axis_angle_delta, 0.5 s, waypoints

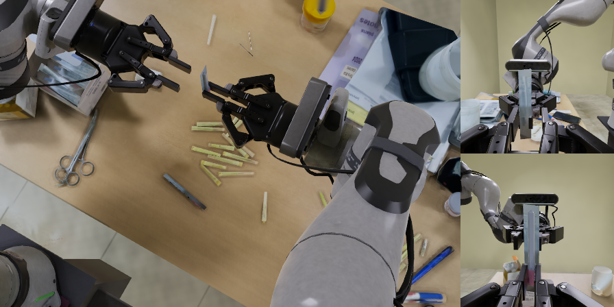R 459 114 289, -6 100 0, 100 6 0, 12. L 448 170 319, 2 -100 -1, -100 -2 1, 31. Camera 240 -39 1095, 18 10 -98, 48 -87 0

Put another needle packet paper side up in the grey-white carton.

right position: -0.2 -0.1 0.0; rotation: 0.43 0.90 0.08 0.1; gripper: 0.0
left position: 0.7 -0.2 0.2; rotation: -0.21 -0.21 0.96 2.6; gripper: 3.2
